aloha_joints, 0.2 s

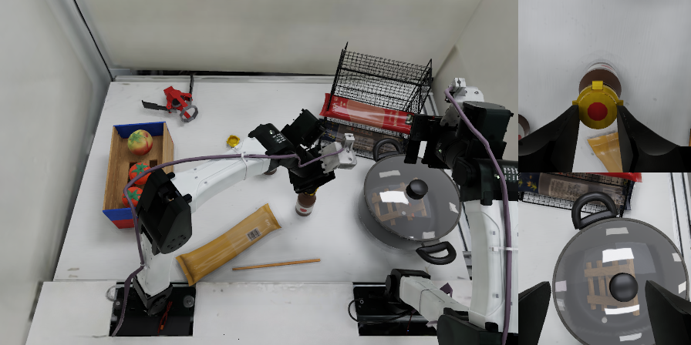R joints -4 59 80 -58 2 0, 268 -327 309, 78 -10 -61, -10 -99 2, 79. L joints -52 112 102 -48 17 27, 259 -91 157, 6 -60 -80, -99 -11 0, 32. Camera -155 46 951, 49 -1 -87, 0 -100 1
[-0.916, 1.949, 1.786, -0.843, 0.305, 0.463, 0.36, -0.067, 1.037, 1.402, -1.014, 0.035, 0.008, 0.90]

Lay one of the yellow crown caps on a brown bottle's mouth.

[-0.916, 1.949, 1.784, -0.839, 0.305, 0.463, 0.62, -0.067, 1.037, 1.402, -1.014, 0.035, 0.008, 0.91]
